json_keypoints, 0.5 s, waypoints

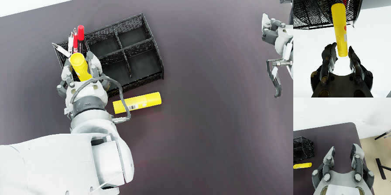R 522 -358 213, 82 -12 -56, -15 -99 -1, 51. L 546 57 176, 94 0 -35, 2 100 7, 32. Camera 221 0 914, 28 -8 -96, -26 -97 0
{"right": {"points": [423.5, -343.3, 280.2, 527.1, -323.1, 213.0, 516.3, -393.2, 212.7]}, "left": {"points": [433.5, 56.3, 218.0, 546.5, 82.9, 177.9, 545.4, 30.6, 174.3]}}

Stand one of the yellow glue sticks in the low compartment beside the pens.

{"right": {"points": [423.5, -343.3, 280.2, 527.1, -323.3, 213.0, 516.3, -392.9, 212.7]}, "left": {"points": [435.7, 52.0, 182.6, 548.1, 62.5, 140.6, 547.6, 42.6, 139.2]}}
